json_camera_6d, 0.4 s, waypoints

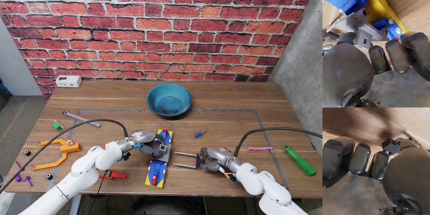R 187 252 919, -50 51 70, -14 75 -65, 19, tips -18 -141 245, -16 -170 246, -3 -137 150, 18 -140 143, 34 -151 127. L 0 190 904, 58 60 56, 17 -75 63, 28, tips -45 147 237, -45 184 237, -19 146 142, 0 150 131, 19 159 122. Camera 890, 0 -66 -75
{"right": {"position": [0.187, 0.252, 0.919], "rotation": [0.856, 0.422, 0.300, -0.143, 0.749, -0.647], "gripper": 0.019, "thumb": [-0.018, -0.141, 0.245], "index": [-0.016, -0.170, 0.246], "middle": [-0.003, -0.137, 0.150], "ring": [0.018, -0.140, 0.143], "little": [0.034, -0.151, 0.127]}, "left": {"position": [0.000, 0.190, 0.904], "rotation": [-0.799, 0.272, 0.537, 0.170, -0.754, 0.635], "gripper": 0.028, "thumb": [-0.045, 0.147, 0.237], "index": [-0.045, 0.184, 0.237], "middle": [-0.019, 0.146, 0.142], "ring": [0.000, 0.150, 0.131], "little": [0.019, 0.159, 0.122]}}

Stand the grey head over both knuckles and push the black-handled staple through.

{"right": {"position": [0.187, 0.253, 0.919], "rotation": [0.855, 0.422, 0.301, -0.143, 0.750, -0.646], "gripper": 0.000, "thumb": [-0.017, -0.141, 0.245], "index": [-0.016, -0.169, 0.246], "middle": [-0.003, -0.137, 0.150], "ring": [0.018, -0.140, 0.143], "little": [0.034, -0.151, 0.127]}, "left": {"position": [0.000, 0.195, 0.910], "rotation": [-0.800, 0.273, 0.534, 0.169, -0.751, 0.638], "gripper": 0.000, "thumb": [-0.045, 0.147, 0.237], "index": [-0.045, 0.184, 0.237], "middle": [-0.019, 0.146, 0.142], "ring": [0.000, 0.150, 0.131], "little": [0.019, 0.159, 0.122]}}
